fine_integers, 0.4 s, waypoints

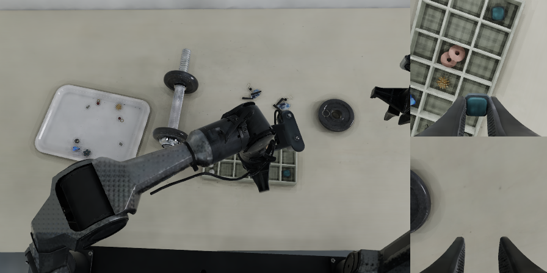R 347 -423 106, 3 -1 -100, -33 -94 0, 26. L 231 -93 132, 9 -16 -98, -97 -23 -5, 17. Camera 0 2 855, 36 2 -93, 3 -100 -1
34743,-42258,10641,30910,-5263,433,2602,23084,-9252,13164,23887,-19078,2616,1655

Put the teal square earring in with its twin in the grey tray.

34743,-42255,10635,30916,-5263,419,2520,21736,-18146,6785,24305,-17858,3045,1148
